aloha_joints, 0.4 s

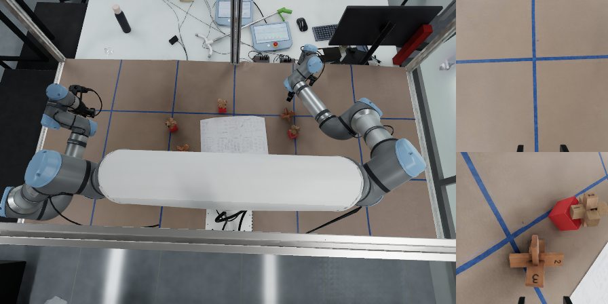R joints 63 -34 42 -117 153 120, 655 -352 126, -54 22 -81, -70 42 58, 42. L joints -88 -80 -107 -94 -133 -7, 449 787 266, 10 4 -99, -5 -100 -4, 41. Camera -181 -4 1635, 30 1 -95, 3 -100 -1
[-1.537, -1.393, -1.868, -1.647, -2.325, -0.121, 0.46, 1.103, -0.595, 0.732, -2.042, 2.674, 2.096, 0.47]

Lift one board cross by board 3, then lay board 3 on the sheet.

[-1.537, -1.393, -1.868, -1.647, -2.325, -0.121, 0.47, 1.073, -0.591, 0.661, -1.987, 2.696, 2.144, 0.47]
